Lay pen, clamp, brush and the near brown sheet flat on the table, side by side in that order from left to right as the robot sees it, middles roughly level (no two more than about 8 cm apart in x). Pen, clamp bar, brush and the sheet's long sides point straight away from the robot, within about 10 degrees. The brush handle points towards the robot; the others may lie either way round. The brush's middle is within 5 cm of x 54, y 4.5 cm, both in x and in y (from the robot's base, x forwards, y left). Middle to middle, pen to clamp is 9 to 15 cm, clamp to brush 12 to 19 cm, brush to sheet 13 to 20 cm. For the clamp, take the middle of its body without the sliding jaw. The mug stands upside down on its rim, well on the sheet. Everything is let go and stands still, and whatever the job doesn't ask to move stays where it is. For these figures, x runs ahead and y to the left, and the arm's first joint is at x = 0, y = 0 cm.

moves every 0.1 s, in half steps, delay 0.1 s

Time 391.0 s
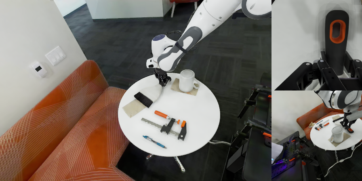C546 R511679422500600500562500421035e588543366

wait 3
R501464498
R501428498500502500490
R501382498500516500490
R505346496498530499490
R515324484495540497490
R522362474493530496490
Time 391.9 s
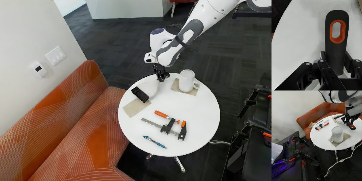C546 R508665425499600503552503415035e589536364

R527364465492532497490
R549388432492536497490
R566398405492542497490
R580424387493540496490
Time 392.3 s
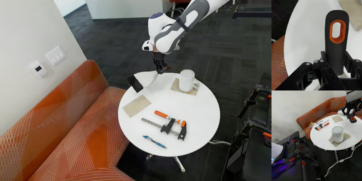C546 R510649422499600502537502407035e592523360

R584444381495538497490
R582462384496536500490
R566472412497526501490
R565476418497524501490
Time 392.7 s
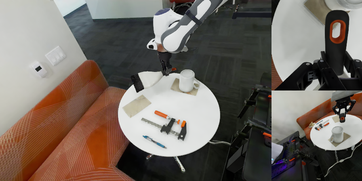C546 R518645408501600500520500402035e596511353

R565476418499526502490
R566474409499530502490
R553474425499522502490
R553470422499522502490
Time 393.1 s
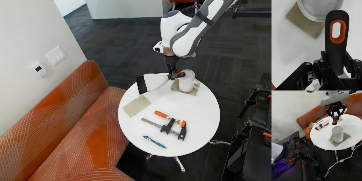C546 R525646399501600500509500400035e598505349

R557470420498526503490
R562472411500530504490
R553474429501522503490
R555472426501522503490
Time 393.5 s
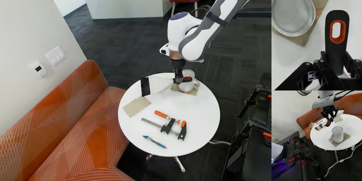C546 R531646388501600500496500400035e601499343

R554472423499526502490
R560472415499530502490
R549472432501522503490
R549486432501524503490
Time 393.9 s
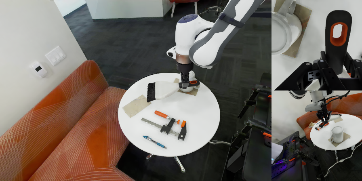C546 R538645378502600500484500401035e603495338

R550500430500526504490
R554510428500530504490
R545536441499530502490
R533554460499532502490
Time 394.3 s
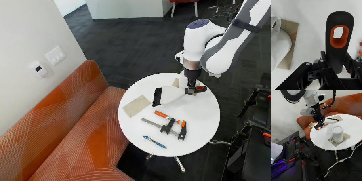C546 R543648370501600500473500404035e604494335

R521570475501532503490
R509586489501534503490
R505594496499532502490
R501594498498530499490
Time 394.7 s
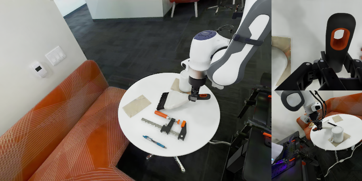C546 R547660365500600500456500410035e598498336

R496568502498520499490
R494558506500516500490
R493550507500512500490
R494546506500510500490
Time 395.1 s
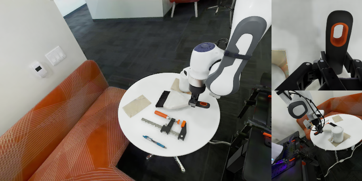C546 R547669365500600500448500414035e592505340

R494542506498510499490
R497534505499508497490
R495528504500506500490
R495524504
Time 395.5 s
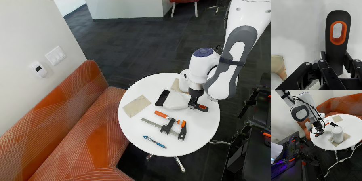C546 R547674365500600500446500416035e589509341

R498524503
R498524503
R498524503
R498520503
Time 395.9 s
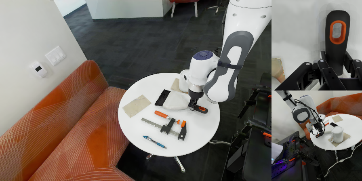C546 R547677365499600500446500416035e587512342

R496514502
R496508502
R496504502
R496502502
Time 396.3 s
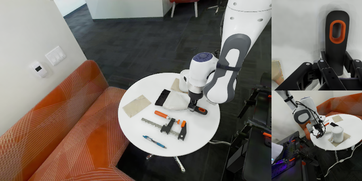C546 R547679365499600500446500416035e586513343

R498502503
hold
hold
hold
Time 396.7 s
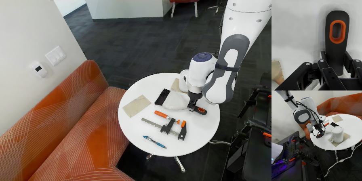C546 R546679365499600500444500417035e586514343

hold
hold
hold
hold
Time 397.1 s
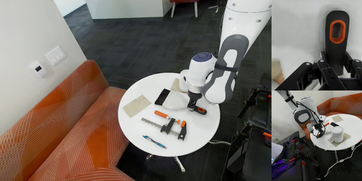C546 R546679365499600500444500417035e586514342

hold
R501500498499500497518
R501500498499500497518
R501500498499500497518
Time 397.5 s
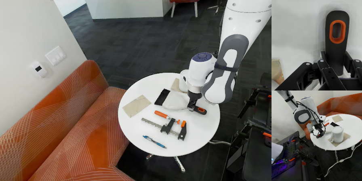C546 R546679365500600500445500417041e586514342

R500500500500500500512
hold
hold
hold
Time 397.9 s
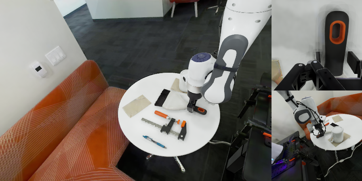C546 R546679365500600500445500417053e586512342

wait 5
R500468500
R500438500
R500398500
R507366497
R514348493
R519342489
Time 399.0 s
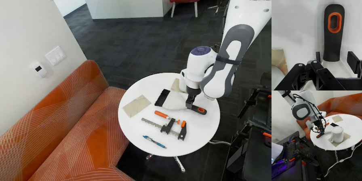C546 R543667367499600500445500417053e592505339

R523356484
R524370482
R524394482
R524412485
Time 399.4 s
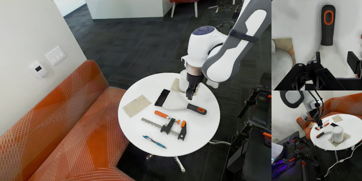C546 R543649367499600500445499417053e603494332

R523442486
R522464488
R519480489
R518488490
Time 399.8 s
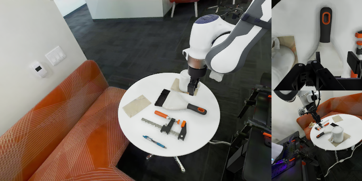C546 R544643366498600500445499417053e608489329

R514490493
R512490493
R508490495
R504492498
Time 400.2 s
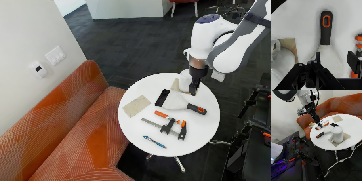C546 R546642366500600500445500416053e609489328

R503496499
R499498502
hold
hold
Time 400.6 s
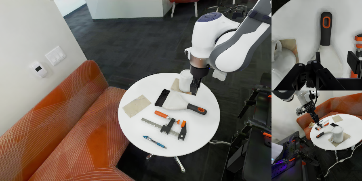C546 R546641365500600500445500417053e610488328

hold
hold
hold
hold
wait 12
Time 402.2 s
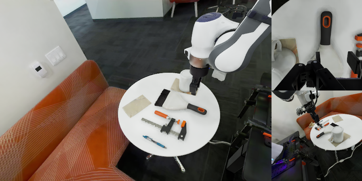C546 R546641366500600500445500417053e610488328

done
